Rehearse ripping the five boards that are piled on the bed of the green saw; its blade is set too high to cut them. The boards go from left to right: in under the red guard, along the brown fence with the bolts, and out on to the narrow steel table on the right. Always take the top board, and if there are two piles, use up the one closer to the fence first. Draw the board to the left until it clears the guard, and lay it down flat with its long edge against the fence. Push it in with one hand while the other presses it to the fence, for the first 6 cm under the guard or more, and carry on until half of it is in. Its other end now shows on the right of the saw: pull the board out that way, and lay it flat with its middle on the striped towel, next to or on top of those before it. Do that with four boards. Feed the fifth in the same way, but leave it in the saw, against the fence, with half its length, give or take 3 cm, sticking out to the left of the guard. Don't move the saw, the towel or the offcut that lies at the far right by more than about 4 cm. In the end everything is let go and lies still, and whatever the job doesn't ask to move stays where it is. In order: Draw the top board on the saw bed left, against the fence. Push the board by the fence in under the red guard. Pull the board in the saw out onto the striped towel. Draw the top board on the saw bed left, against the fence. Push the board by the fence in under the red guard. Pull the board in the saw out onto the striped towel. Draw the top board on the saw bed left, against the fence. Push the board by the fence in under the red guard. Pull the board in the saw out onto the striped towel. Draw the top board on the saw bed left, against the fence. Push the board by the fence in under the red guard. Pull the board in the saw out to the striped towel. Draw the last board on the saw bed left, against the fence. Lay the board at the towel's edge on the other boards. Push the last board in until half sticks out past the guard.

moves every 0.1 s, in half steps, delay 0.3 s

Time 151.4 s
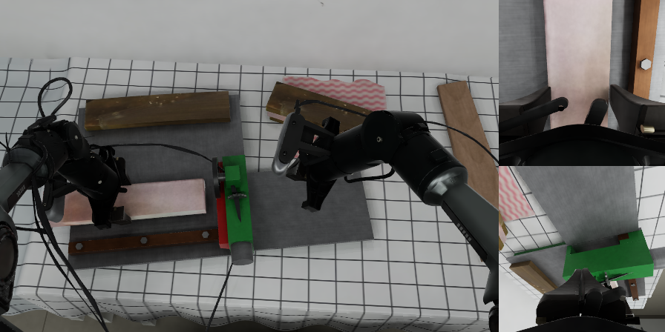C565 R510683331453587517476506403000 L441711327519598499509497400063

R421482511508486501500 L502508506
R421486511508488501500 L502508504
R420492509508490499500 L500504502502500500514
R420494509510490499500 L500502502500502500512
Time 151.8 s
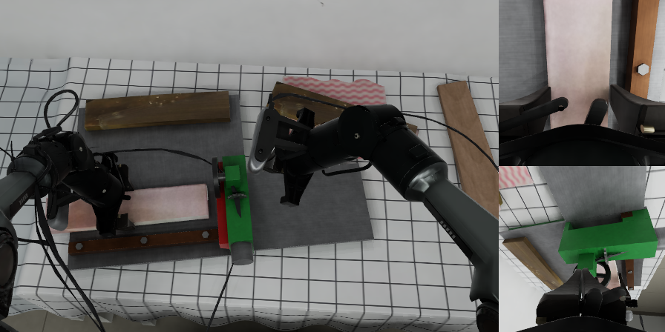C565 R500678333450584519483511402000 L441713328519598502510500401063

R418498507512490499500 L500502500500502500507
R418500507512492499500
R416504507510492499500
R418506509510492499500
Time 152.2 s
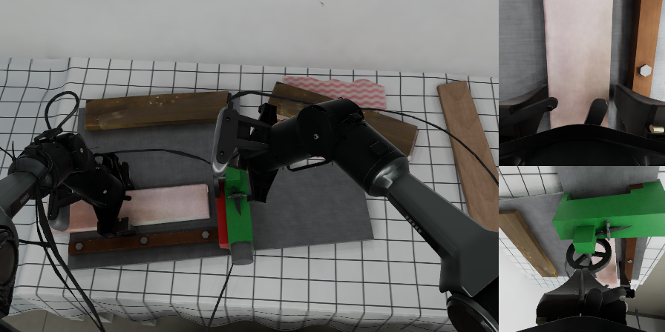C565 R485676333448583520491518402000 L441713328519598502510500401074

R419512511510492499500 L498470502
R421518511510492497500 L494440502
R447516510508496497500 L494444502
R449522512506496498500 L466460497
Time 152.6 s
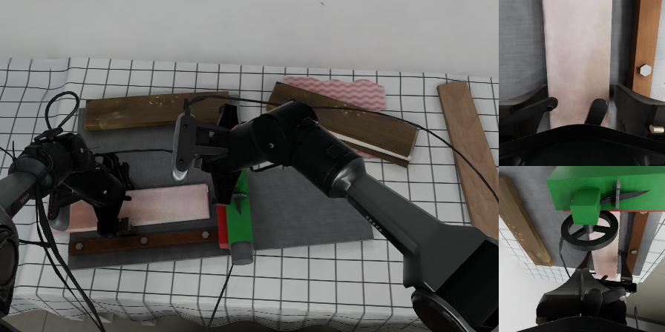C565 R472676333448582521497523403000 L441713328519598502510500400074

R441526515508494497500 L437478493
R431536518508492495500 L419486493500500506491
R431546516505492494500 L413490489501502508491
R437554517503492492500 L412494485501502508483
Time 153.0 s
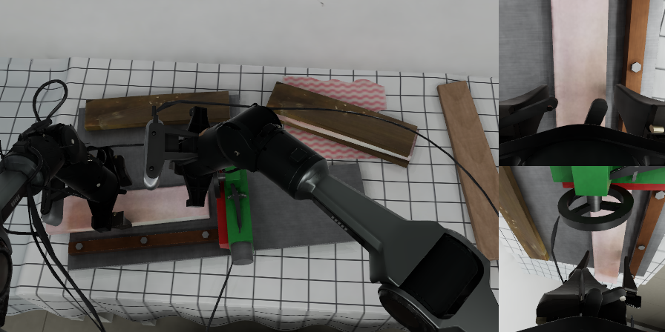C565 R462680334448582523501528404000 L438707328521598502511500401074

R441558517503492492500 L412496483499502510487
R447562516505494492500 L412500481499502510482
R449564514505494494500 L412500479497502510487
R469544509504496496500 L441500485497502508494
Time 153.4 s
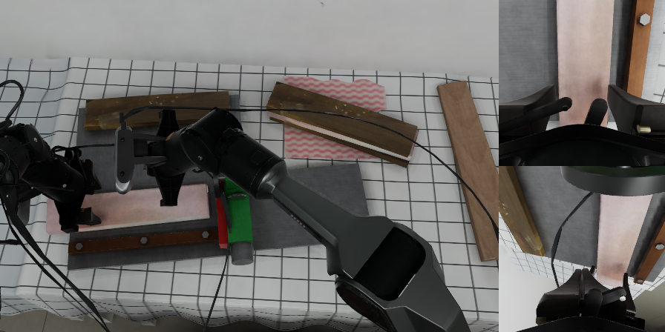C565 R452686337449582524506531405000 L426707328518598503512501401056

R475542508 L447502484497502508487
R479540510504500498500 L449502486497500506487
R477540510 L447502488497500506494
R482534505504500498500 L459500491499502506500
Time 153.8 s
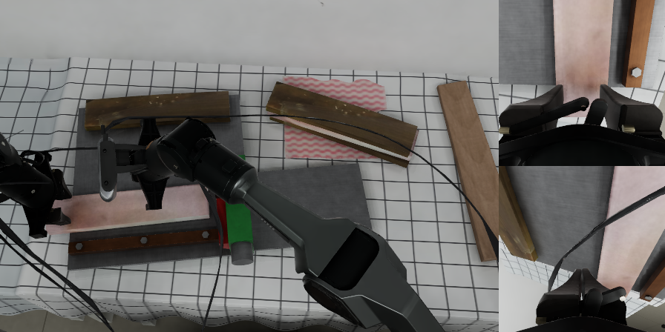C565 R444696339450583524510534406000 L413707326513599503512502401034

R485528507 L465500495499502506488
R487524507504500502500 L468498497498502504488
R485520509506500503500 L468498497498502504494
R487520509 L470498498
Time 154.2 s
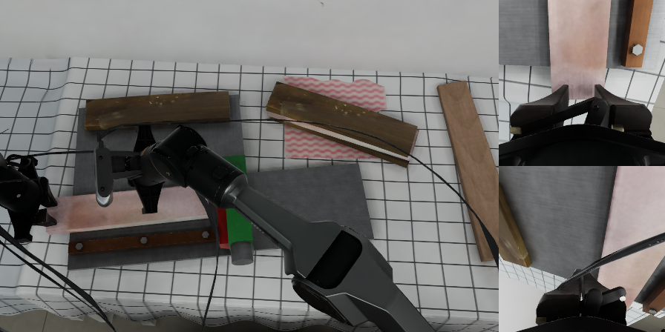C565 R442702339452584525512535407000 L407708324511599502513501401022

R488526505 L474498496498502504500
R490530503 L476498496
R490528505502500498500 L474498496499500506500
R490518505 L476496498
